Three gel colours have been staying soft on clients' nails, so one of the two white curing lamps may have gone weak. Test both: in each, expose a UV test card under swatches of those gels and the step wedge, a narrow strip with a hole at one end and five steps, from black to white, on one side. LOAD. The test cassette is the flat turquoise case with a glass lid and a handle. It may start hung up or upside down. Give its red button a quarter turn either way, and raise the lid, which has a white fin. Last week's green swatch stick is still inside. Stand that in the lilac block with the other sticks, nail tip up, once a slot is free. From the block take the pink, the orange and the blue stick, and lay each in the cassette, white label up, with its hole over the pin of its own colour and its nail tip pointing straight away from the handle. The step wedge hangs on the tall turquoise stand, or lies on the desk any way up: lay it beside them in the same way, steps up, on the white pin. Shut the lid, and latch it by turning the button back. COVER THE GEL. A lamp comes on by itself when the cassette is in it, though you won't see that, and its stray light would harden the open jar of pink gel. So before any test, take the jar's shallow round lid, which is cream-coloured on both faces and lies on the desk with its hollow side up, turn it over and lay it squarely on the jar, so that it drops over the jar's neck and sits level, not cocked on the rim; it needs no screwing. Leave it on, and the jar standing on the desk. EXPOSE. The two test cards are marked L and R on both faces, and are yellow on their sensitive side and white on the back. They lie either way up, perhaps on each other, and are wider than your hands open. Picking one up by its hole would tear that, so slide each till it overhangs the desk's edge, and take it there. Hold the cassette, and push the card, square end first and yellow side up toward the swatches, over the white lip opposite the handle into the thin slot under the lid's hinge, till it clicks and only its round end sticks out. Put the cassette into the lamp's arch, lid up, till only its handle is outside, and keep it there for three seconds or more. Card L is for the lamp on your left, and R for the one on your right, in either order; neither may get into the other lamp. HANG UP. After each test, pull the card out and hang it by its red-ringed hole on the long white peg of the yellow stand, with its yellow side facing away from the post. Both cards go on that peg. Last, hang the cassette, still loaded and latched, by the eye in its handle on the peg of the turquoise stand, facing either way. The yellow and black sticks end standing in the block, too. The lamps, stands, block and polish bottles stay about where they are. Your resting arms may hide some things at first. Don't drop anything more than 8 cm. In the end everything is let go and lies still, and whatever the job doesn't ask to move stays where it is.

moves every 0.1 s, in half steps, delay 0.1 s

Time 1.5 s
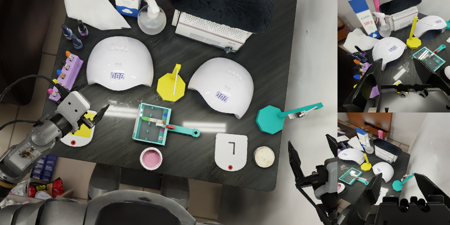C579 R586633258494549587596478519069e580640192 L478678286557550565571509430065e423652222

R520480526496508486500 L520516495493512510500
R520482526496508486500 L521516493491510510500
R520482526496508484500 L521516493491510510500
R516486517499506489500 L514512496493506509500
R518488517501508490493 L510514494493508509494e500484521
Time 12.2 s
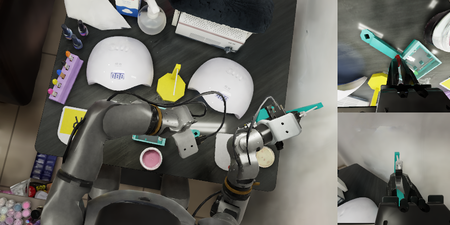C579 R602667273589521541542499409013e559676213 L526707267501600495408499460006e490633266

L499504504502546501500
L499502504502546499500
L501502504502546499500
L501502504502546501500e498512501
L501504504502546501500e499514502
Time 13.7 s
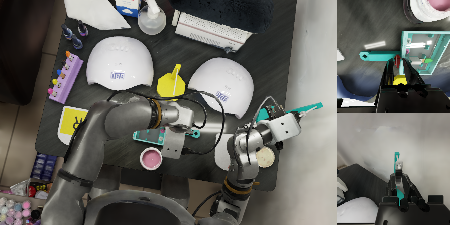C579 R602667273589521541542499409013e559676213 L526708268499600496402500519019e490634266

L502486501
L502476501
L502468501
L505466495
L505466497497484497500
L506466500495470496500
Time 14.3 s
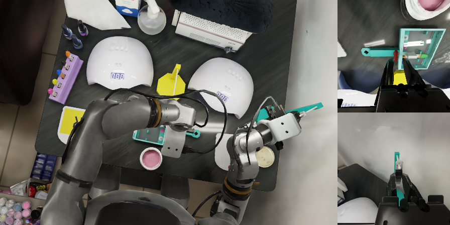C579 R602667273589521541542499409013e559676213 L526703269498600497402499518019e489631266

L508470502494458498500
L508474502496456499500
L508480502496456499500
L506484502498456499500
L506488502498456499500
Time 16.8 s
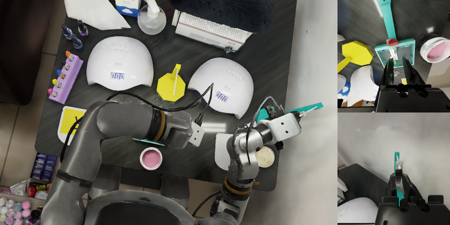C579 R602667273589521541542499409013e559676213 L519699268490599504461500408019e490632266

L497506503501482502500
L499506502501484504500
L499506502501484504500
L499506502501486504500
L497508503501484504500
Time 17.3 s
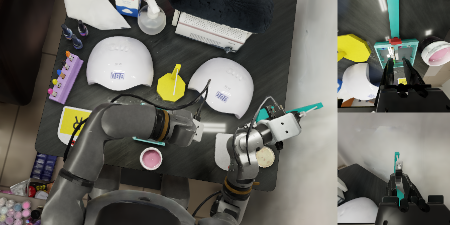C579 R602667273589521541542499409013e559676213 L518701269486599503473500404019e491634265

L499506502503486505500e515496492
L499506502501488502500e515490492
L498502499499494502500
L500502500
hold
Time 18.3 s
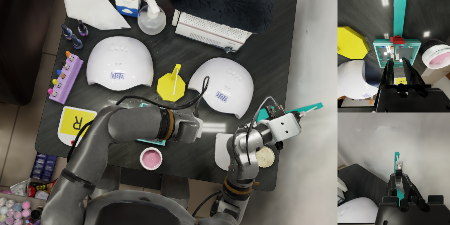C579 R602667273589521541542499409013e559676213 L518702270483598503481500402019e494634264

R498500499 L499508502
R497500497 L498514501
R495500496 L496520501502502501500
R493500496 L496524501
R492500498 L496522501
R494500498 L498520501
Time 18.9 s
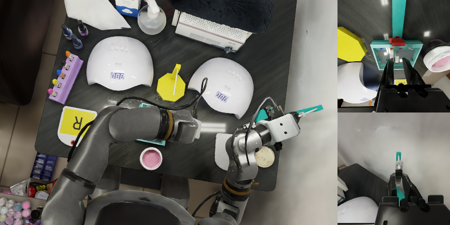C579 R601667273589521541542499409013e558676213 L517705269482598503481499402019e494636264

R495500496 L497516503
R495500496 L499512504e505498497
R493500496 L499508504502502499486e505492497
R492500498 L498504499500500500486
R495500496 L499504498500500500495
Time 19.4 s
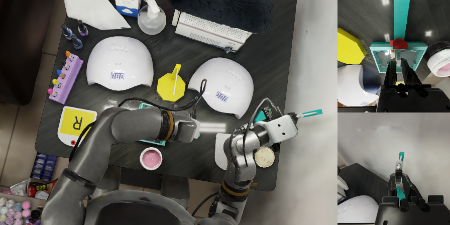C579 R600667272589521541542499409013e558677213 L517707270483598505479501402011e494637263

R495500496
R493500496
R491500495
R491498495 L487502501500498500500
R491498495 L479502502500496500500
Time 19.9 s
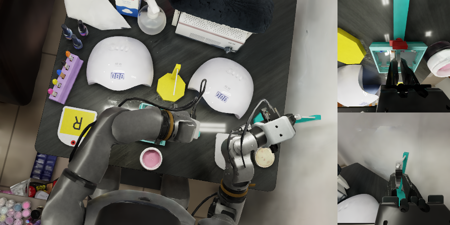C579 R598667272589521541542499409013e557677212 L517708270483598504480501402007e494636264

R495498496e485506502 L472502503500494500500
R497498497e487506503 L468502502499494502500
R501498496 L466502501498494501500
R503498497 L467502499498494501500
R503498497 L478502496
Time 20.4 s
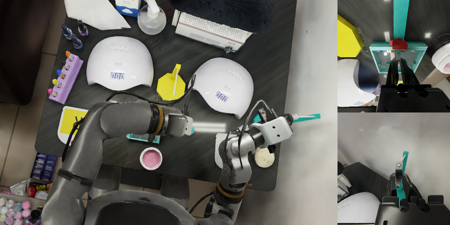C579 R597667272588521542543499410013e555678212 L511708271484599504484501401007e489636266

R503500497 L481502495e491492504
L478502496499498502500e491490504
L476502495498496501500
L478502496
L480502497499496502500
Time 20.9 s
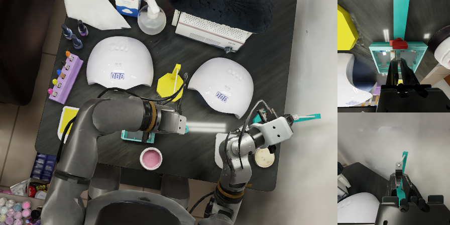C579 R597667271588521542543499410013e555678212 L508708271484599503486501401007e486635268

L482502497
L482502497
L483502495499496502500
L485502496
L485500494
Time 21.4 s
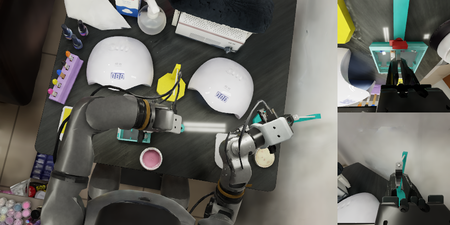C579 R597667271589521542543499410013e555678212 L504708271484599503489502401007e483634269

L485500494
L485502494498498501500
L487502494
L487502494
L487502494
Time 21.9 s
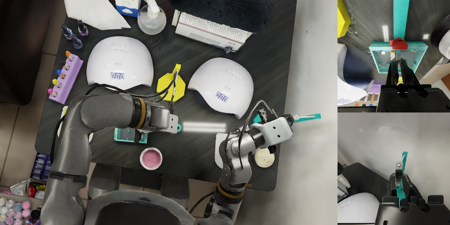C579 R597667271589521542543499410013e555678212 L502708271484599503490501400007e481634269

L487502494499498502500
L488502492
L486500492498496501500
L486500492
L490502493
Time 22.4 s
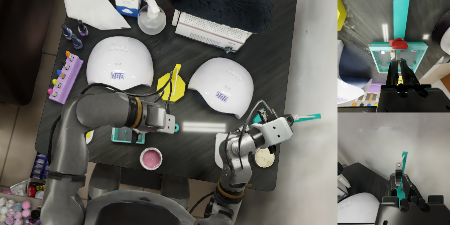C579 R597667271589521542543499410013e555678212 L500708270483599503492502400007e479634270

L495502495
L497500495
L497500495
L497502495
L499502498
L499500498
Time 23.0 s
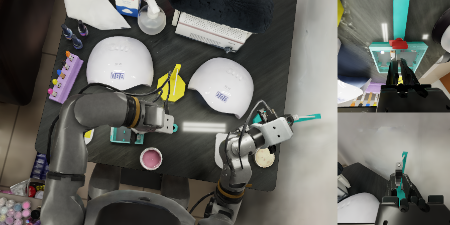C579 R597667271589521542543499410013e555678212 L499708270483599502493501400007e476634270

R500500500500504500500 L496490499498500485500
R500500500500508500500 L496480501498500468500
R499498502502512501500 L500474500498502456500
R497498503502512501500 L510470501499506450500
R498498501502510501500 L510470501499508450500
R498498501500510500500 L508470500501508451500
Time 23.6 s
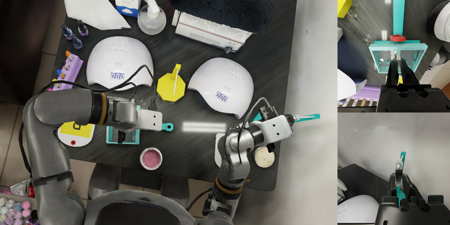C579 R597667271591521535536499407013e554678215 L495704270506600499497499400007e460632269

R497498503502510501500e475504524 L506472500501508451500
R497500503502510501500e472504525 L506472500501508451500
R498498501500510500500 L504474501501510451500
R499498502498510499500 L502476501501510452500
R497498503500510500500 L500476500503510451500
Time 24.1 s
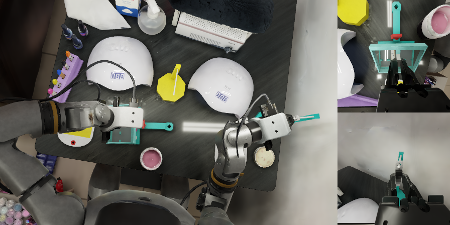C579 R597667271594521527528500404013e550679219 L492699270539592498497498400007e440631260

R497500503500510500500 L496478499503510451500e449518446
R495500505500510500500e475500524 L494478500501508451500
R495500505502510501500e470500525 L493478504501508452500
R497498503500506500500 L489480503503508453500
R496498505 L486482504502506455500
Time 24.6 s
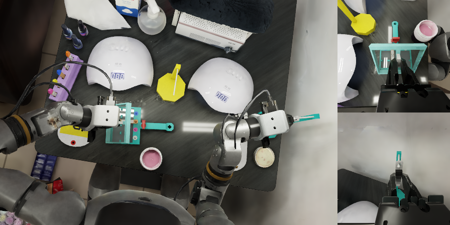C579 R598667271596521519519500402013e546679223 L489697270569573496496498400007e430635249

R494498507 L491484504505506468500
R494496507 L491486504502504471500
R493498509 L489490501502504469500
R494498507e483500508 L489490503500502469500
R496498505e483500508 L489492503500502471500
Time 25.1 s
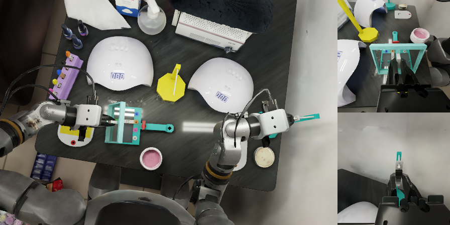C579 R597667271596521518518499402013e546679223 L486695270584554495494500400007e429639247

L487492503499500473500
L487494503499500475500
L487494503500500479500
L487496503501500482500
L489496503501500482500
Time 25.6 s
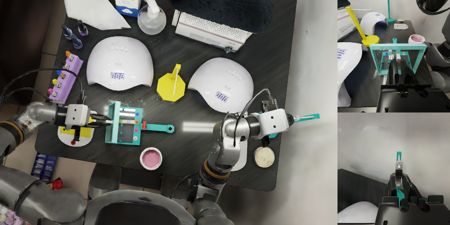C579 R597667271596521518518499402013e544679224 L484695270593537494493499400007e429645247

L489498503501500482500
L489498503500500484500
L487498503500500484500
L489498503499500487500
L491500504499500487500
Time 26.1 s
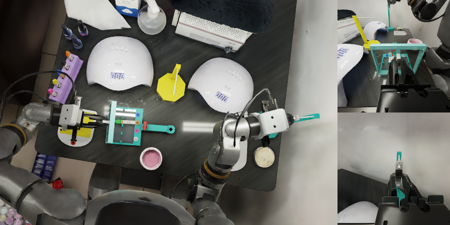C579 R597667271596521518519499402013e544679224 L482694270597524493493499400007e431651247

L489500503499500487500
L487502503500498485500
Re489500503 L487502503500498485500
Re489500503 L487504503500498485500
L489504503501500488500
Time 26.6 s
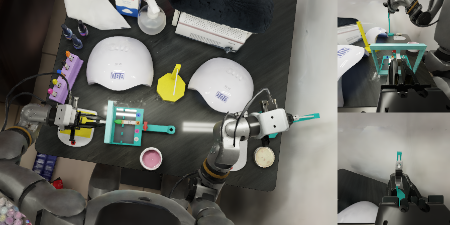C579 R597667271596521518519499402013e543679225 L481694270599513492492499400007e433657247

L491502504502498494515
L491502502500498500515e499508489
L493500502500498500510
L495498503
hold
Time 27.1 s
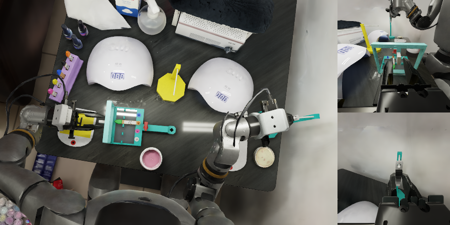C579 R597667271596521518519499402013e542679225 L479695271600507494494498400021e434660245

hold
hold
hold
hold
hold
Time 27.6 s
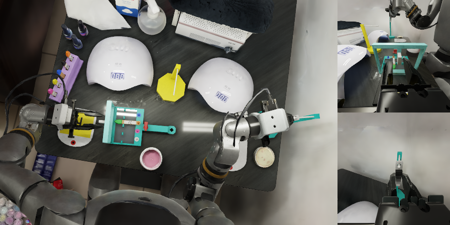C579 R597667271596521518519499402013e542679225 L479695271599508494494499400022e434660245

hold
R498502499 L498494499
L498488499
L498484499
R499502502 L502486501
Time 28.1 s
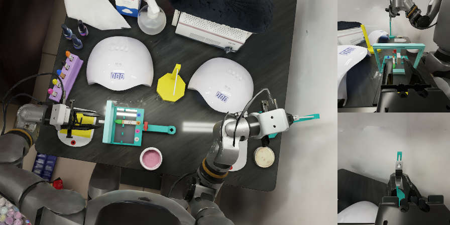C579 R597667271596521518519499402013e542679225 L478693271599509494494500400022e433659245

L502488501
R500502500 L502488499
R498504499 L500488500
L500490500
L500490500
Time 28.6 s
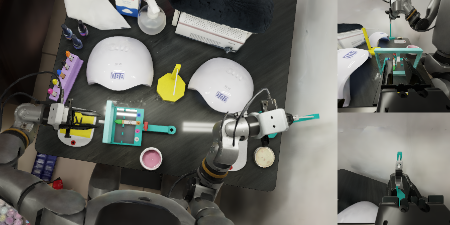C579 R597667271596521518519500402013e542679225 L478691271599508494494500400022e431656245

L502490501
L502490501
R498502499 L502490501
L500490500
L500490500
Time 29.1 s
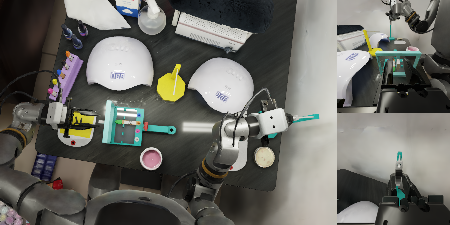C579 R597667271596521518519500402013e542679225 L478689271599508494494500400022e430655244

L500490500
Re502500499 L502492501e495498495
R498500499 L502492501
L501494502
L501494502
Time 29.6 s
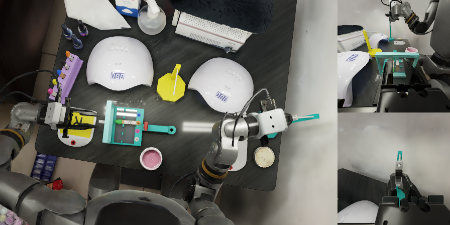C579 R597667271596521518519499402013e542679224 L477687271599509494494499400022e430653244

hold
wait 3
R500500500
R498500499
R498500499
R496500501
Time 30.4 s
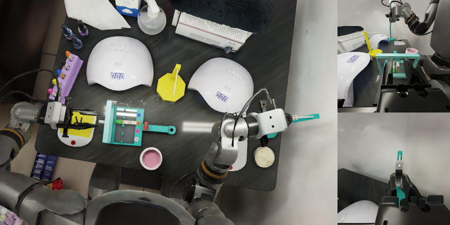C579 R597667271596521519519499402013e542679224 L478687271599508494494499400022e429653243

Re500500500 Le500500500
hold
R498502501
R498502499
R496502499
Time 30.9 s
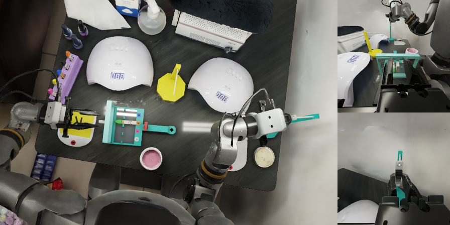C579 R596667271596521519519499402013e542679224 L478687271599508494494499400022e429653243

hold
hold
hold
hold
R498500499 L494498500512506510500
R496500499500496500500 L488496499524512517500
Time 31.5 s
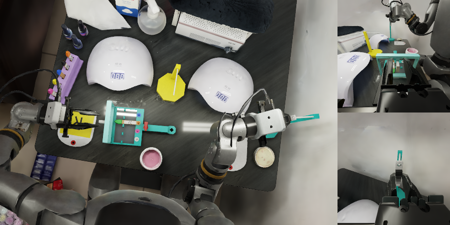C579 R596667271596521519519499402013e542679224 L478687271599508494494499400022e429653243

R494500498 L486494498533516524500
R494500498500494500500 L484494498535516524500
R490500499500486500500 L485496496535518524500
R485500500500478500500 L485496496533518522500
R481498501500470500500 L484496498533518522500
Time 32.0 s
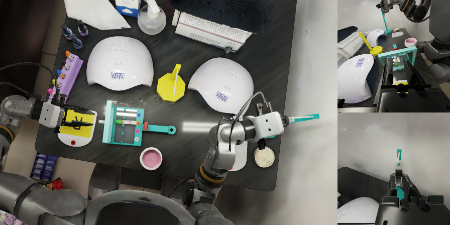C579 R594668270595521523524499403013e542680221 L474685271595528488481521404022e428647244

R479496500500466500500 L482496499533518524500
R474492505499470487500 L484494500533518522500
R468488510497476474500 L485494500531518521500
R474488511499484475500 L491496502523512515500
R476486512499488475500 L491496502523512515500
